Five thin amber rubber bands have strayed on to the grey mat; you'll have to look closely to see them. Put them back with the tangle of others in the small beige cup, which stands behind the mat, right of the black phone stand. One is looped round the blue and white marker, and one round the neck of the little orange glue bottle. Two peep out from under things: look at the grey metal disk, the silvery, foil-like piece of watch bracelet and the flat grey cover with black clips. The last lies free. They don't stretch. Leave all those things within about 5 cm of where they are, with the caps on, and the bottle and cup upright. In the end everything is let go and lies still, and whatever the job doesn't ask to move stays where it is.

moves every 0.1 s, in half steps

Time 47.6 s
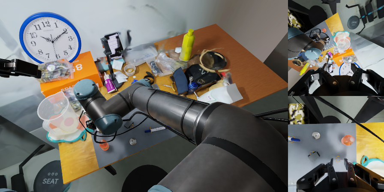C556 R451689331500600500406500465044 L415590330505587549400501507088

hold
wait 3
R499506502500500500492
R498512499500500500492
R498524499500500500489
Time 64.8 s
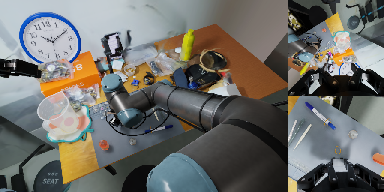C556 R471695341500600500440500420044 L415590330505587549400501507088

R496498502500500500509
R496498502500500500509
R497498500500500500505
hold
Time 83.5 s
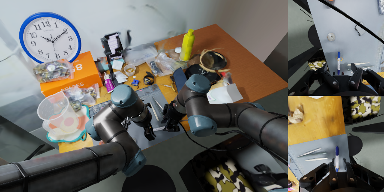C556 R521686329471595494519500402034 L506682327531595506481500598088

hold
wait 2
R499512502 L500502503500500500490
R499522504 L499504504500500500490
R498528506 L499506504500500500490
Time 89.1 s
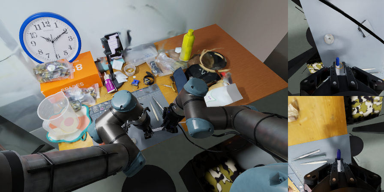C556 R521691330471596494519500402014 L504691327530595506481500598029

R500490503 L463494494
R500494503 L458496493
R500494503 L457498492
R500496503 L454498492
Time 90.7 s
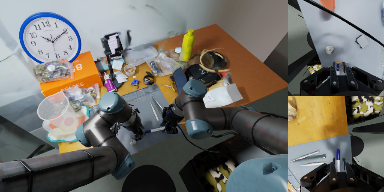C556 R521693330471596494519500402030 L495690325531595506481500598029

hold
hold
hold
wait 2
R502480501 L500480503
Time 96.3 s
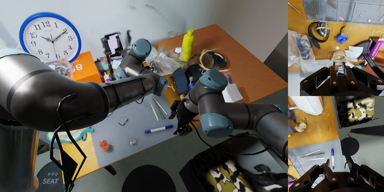C556 R529676325471596494519500402070 L477679424475583550410499456029

L498498509
L499498504
L499498504
hold
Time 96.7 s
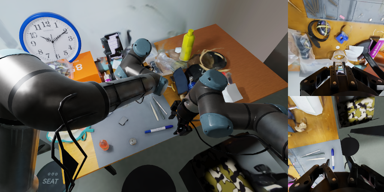C556 R529676325471596494519500402070 L477679424475583550411499455029

hold
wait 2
L495508506
L488516514
L486520517
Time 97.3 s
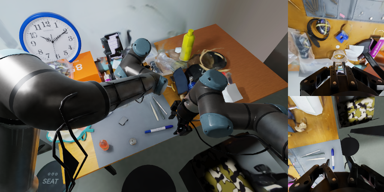C556 R529676325471596494519500402070 L477680425474583550411499455029

L487528515
L491534511
L495538506
L497530503501500498514
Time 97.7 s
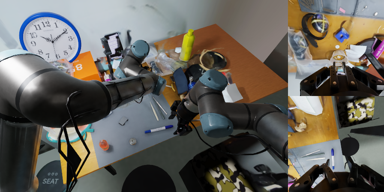C556 R529676325471596494519500402070 L475683427475583550411499455029

L499522502501500498506
L500514500500500500506
L500510497500500500506
L500506497
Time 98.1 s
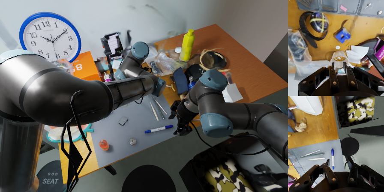C556 R529676325471596494519500402070 L475685428475583550411500455035

L500504497
L500504497
L500504497
hold
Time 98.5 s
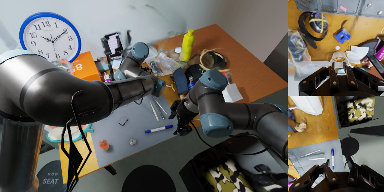C556 R529676325471596494519500402070 L475686427475583550411500455035

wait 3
L501470498
L500442497
L506416478500500500520
L512396462500500500520
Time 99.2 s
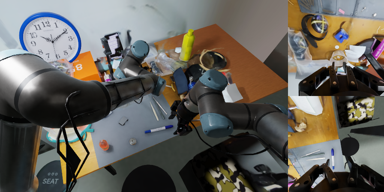C556 R529676325471596494519500402070 L475681426475583550411500455035

L519390445500500500540
L521392431500500500540
L520402432500500500539
L520410435500500500533
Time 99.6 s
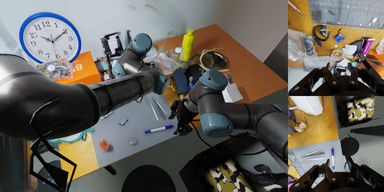C556 R529676325471596494519500402070 L478669419475583550411500455072

L512434452500500500519
L508456470500500500513
L505474483
L502486491
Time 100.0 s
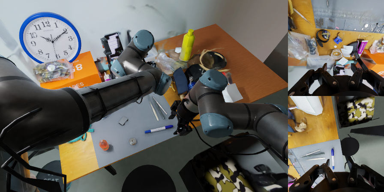C556 R529676325471596494519500402070 L479663415475583550411499455088

L501490496
L500494497
L498494499
hold
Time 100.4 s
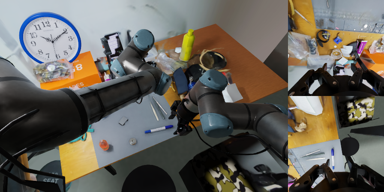C556 R529676325471596494519500402070 L479662414475583550411500455088

hold
hold
hold
hold
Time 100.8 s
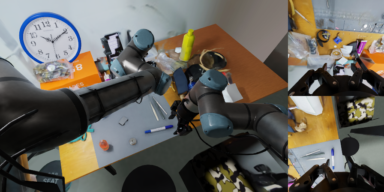C556 R529676325471596494519500402070 L479662414475583550411500455088

hold
hold
hold
hold
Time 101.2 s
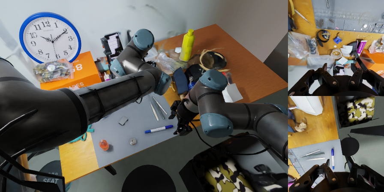C556 R529676325471596494519500402070 L479662414475583550411500455088

hold
hold
hold
hold
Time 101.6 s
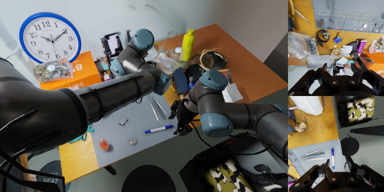C556 R529676325471596494519500402070 L479662414475583550411500455088

done
